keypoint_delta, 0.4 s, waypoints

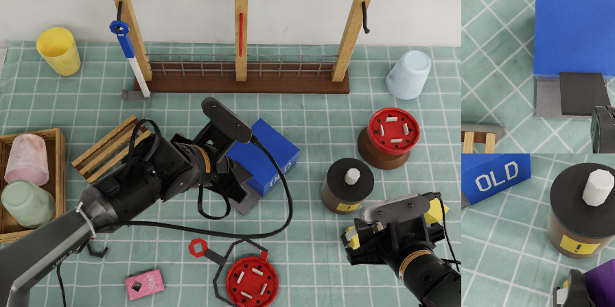R 216 741 217, -15 73 66, 97 -4 26, 43. L -20 711 300, 32 88 35, 73 0 -68, 0. Camera 862, -2 91 41, 100 2 0

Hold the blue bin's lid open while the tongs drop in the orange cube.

R498502501503500500494501498 L499501499502499500502499501
